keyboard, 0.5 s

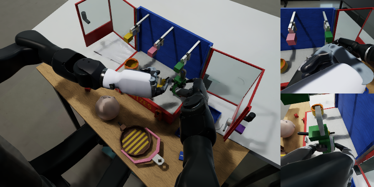R 144 693 480, -61 54 59, 73 9 68, 32, tips -22 104 164, -24 156 181, -27 98 112, -47 103 114, -63 103 107. L 65 569 425, 67 49 56, 66 -6 -75, 33, tips 48 108 158, 49 164 163, 42 111 102, 62 113 95, 78 117 89. Camera 821, 0 84 54, 100 0 0

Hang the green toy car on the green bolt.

R> d4 r4 w13 x32 L> d4 f6 w2 k1 q1 j1 z6
